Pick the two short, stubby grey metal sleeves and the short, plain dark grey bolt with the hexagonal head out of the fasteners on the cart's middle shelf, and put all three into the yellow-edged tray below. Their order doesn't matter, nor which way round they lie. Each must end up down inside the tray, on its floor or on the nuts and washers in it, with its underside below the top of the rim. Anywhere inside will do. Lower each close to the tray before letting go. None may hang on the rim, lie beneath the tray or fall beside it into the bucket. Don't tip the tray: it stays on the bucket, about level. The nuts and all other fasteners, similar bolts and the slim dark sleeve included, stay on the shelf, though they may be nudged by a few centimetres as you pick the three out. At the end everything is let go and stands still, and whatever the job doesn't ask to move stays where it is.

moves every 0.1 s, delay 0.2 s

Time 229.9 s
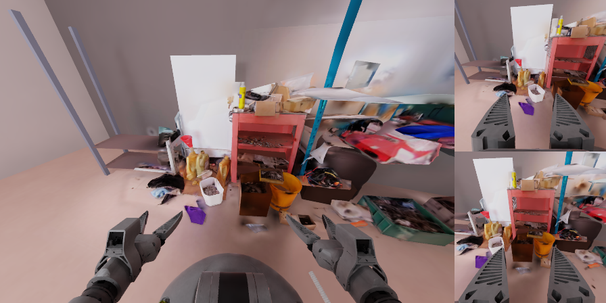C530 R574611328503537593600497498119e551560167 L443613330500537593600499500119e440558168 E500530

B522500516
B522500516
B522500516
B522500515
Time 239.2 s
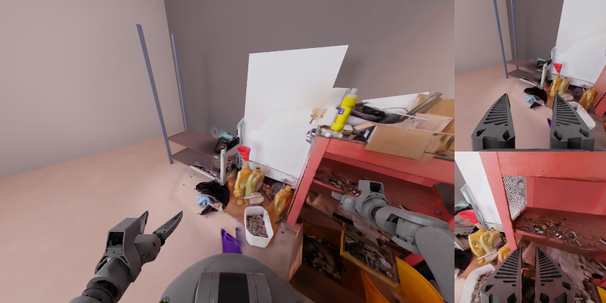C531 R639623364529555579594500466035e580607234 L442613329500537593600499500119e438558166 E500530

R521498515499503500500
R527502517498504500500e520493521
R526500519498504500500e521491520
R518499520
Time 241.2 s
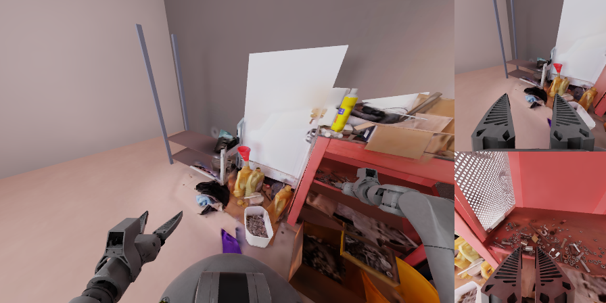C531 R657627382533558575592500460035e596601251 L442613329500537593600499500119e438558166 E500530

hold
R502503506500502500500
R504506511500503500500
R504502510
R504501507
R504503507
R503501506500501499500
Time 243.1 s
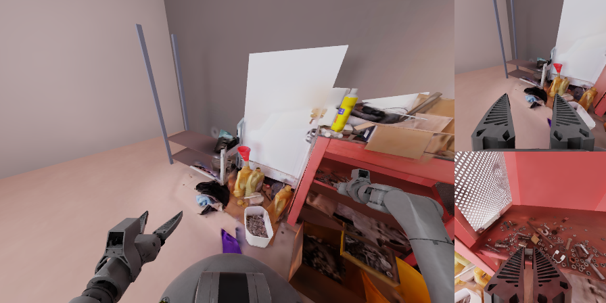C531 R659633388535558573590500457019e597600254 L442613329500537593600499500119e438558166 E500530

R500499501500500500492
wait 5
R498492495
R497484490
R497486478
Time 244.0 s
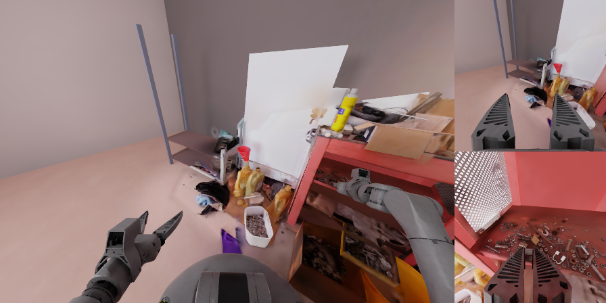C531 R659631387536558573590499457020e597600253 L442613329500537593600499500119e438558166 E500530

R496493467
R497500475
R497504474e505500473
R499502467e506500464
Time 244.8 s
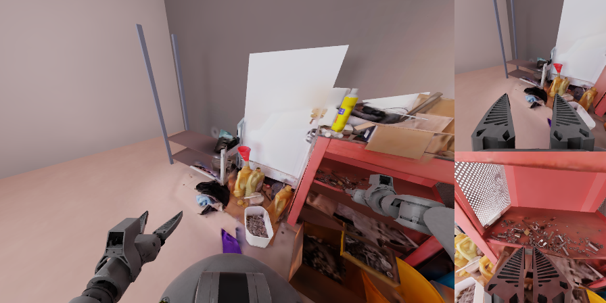C531 R658625367536557573590499456020e597601236 L442613329501537593600499500119e438558166 E500530

R509529472499504500490e494499467
R506518481e498498477
R505521484499502501490
R506529484500503501490
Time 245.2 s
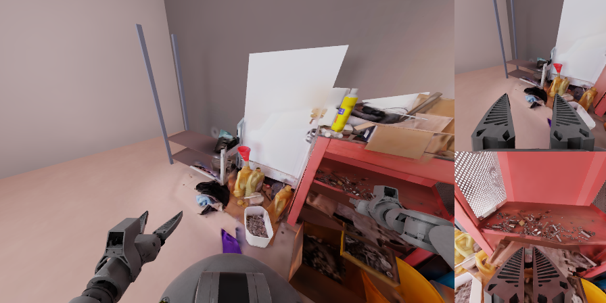C531 R660633359539558572588499453020e594601227 L442613329500537593600499500119e438558166 E500530

R509535480499504501490
R506525485
R507523485499503500490
R508529482499503500490
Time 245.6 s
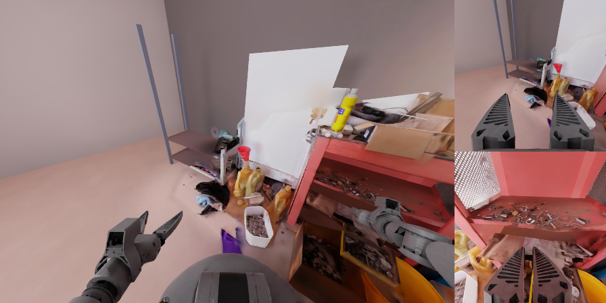C531 R663643354540559570587500450020e591602221 L442613329500537593600499500119e438558166 E500530

R509534479499504501490
R507523485
R506523486499503500490
R508528483499503500490
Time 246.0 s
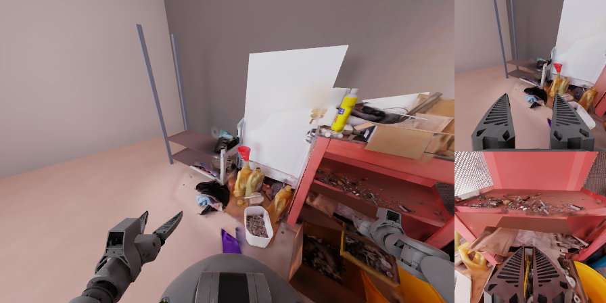C531 R666653348543559568584500446019e588602218 L442613329500537593600499500119e438558166 E500530

R509534479499504501490
R507523485
R505524488
R507528488500502500490
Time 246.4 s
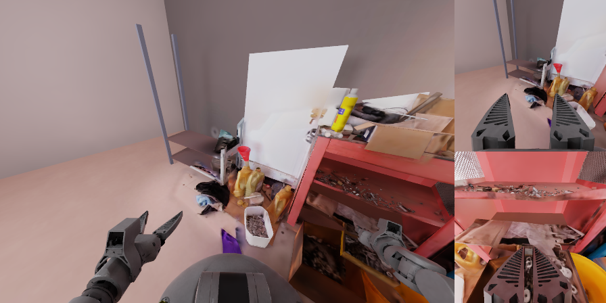C531 R669664342546560565582500443019e585602216 L442613329500537593600499500119e438558166 E500530

R507526487
R505521492
R504519496
R503517498
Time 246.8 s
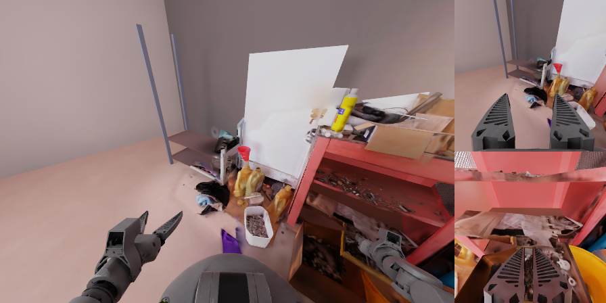C531 R671674338547561564581500441019e584603216 L442613329500537593600499500119e438558166 E500530

R503513500
R503509500
R502507500
R501506500
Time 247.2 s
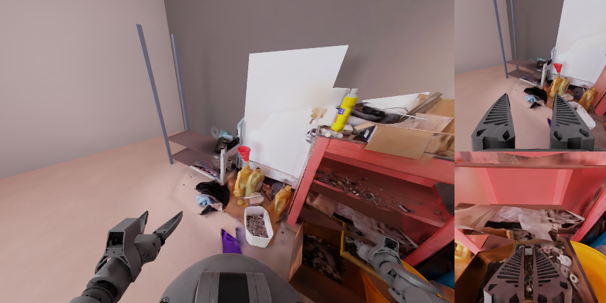C531 R672680337547561564581500441019e583603217 L442613329500537593600499500119e438558166 E500530

R501505500
R502504501
R502504501
R501504501
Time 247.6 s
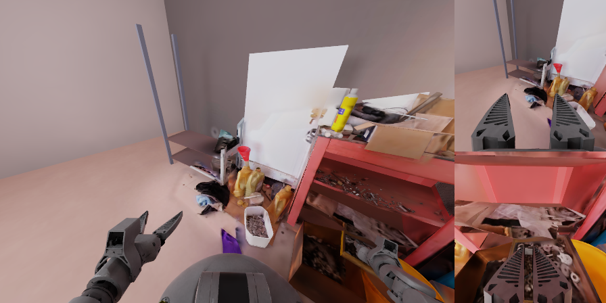C531 R672682337547561564581500441019e583604218 L442613329500537593600499500119e438558166 E500530

R501504500
R501501501500500500518
R501500501500500500518
R500499501500500500514
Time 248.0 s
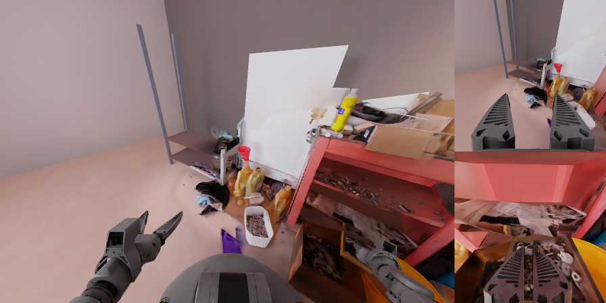C531 R672684337547561564581500441023e583604218 L442613329500537593600499500119e438558166 E500530

hold
hold
hold
hold
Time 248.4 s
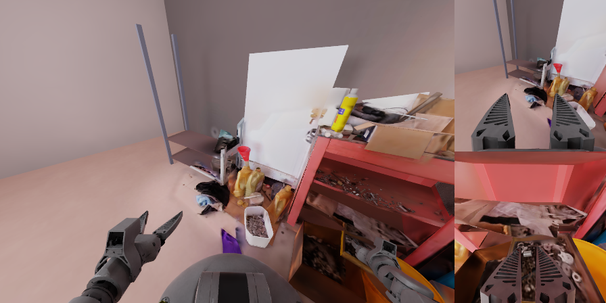C531 R672684337547561564581500441036e583604218 L442613329500537593600499500119e438558166 E500530

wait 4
R499491500
R498482500
R498469501
R494461503500501500500
R486459514500502499500
R479462524500504499500
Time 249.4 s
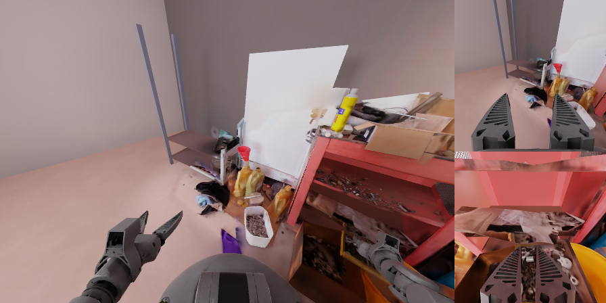C531 R671671339547560565581500441036e583604218 L442613329500537593600499500119e438558166 E500530

R475462533501504500500
R474461536502504500500
R474460536502504500500
R473460537502503500500
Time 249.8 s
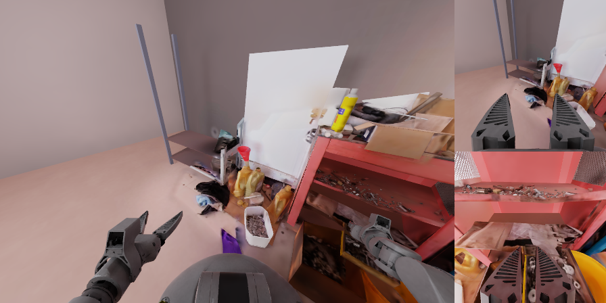C531 R662657349552560561577498436036e580606224 L442613329500537593600499500119e438558166 E500530

R474459538502503500500
R475459537502504500500
R475458538503504500500
R475458539503504501500
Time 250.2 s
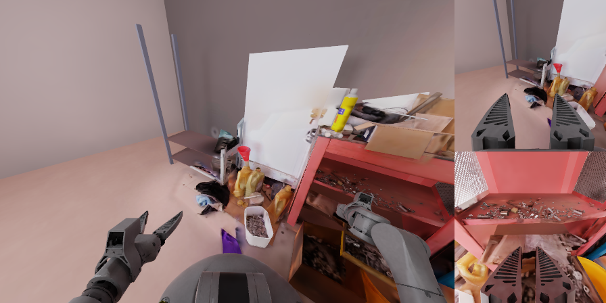C531 R653642363556559558573498432036e575608241 L442613329500537593600499500119e438558166 E500530

R482461540502504501500e472492561
R489464542502503501500e473487562
R499480534
R506492524
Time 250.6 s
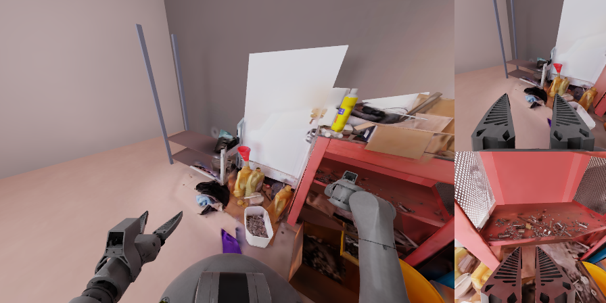C531 R646627377559558556569499428036e568607259 L442613329500537593600499500119e438558166 E500530

R510499516
R510498513e498495514
R507498508e494496511
R503501506
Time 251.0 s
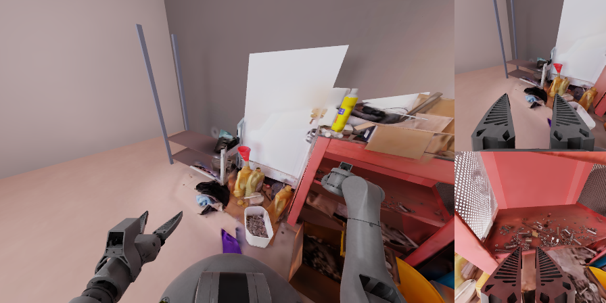C531 R649626385559557556569499428036e567604269 L442613329500537593600499500119e438558166 E500530

R505502505
R507501504
R508500503
R508500503
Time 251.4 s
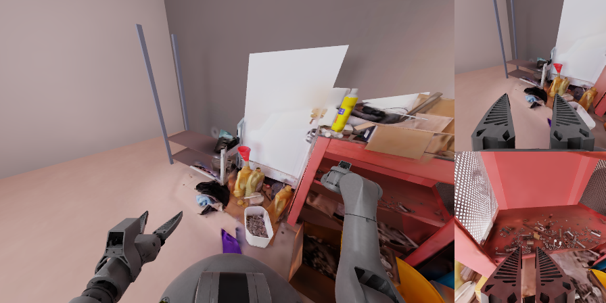C531 R650627387558558557570500428036e566603272 L442613329500537593600499500119e438558166 E500530

R508500503
R508500504
R506499502e497498505
R505498501e496498504
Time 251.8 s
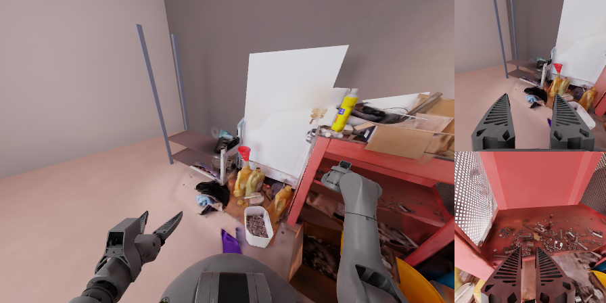C531 R651627388559558557570500428036e567602273 L442613329500537593600499500119e438558166 E500530

hold
hold
R502501499
R502501499
